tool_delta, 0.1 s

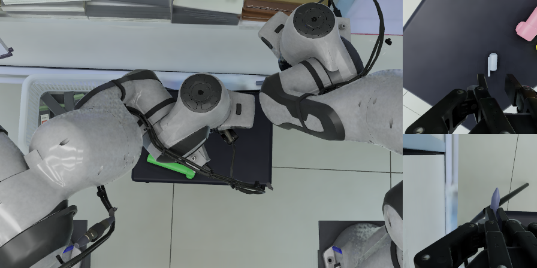R 176 1322 383, 1 100 -1, -1 -1 -100, 8. L 14 1348 289, 8 99 6, -63 0 77, 31. Camera 1145, -1 98 19, 100 1 0

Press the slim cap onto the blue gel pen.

R500500500500500500492 L512504501499502494499
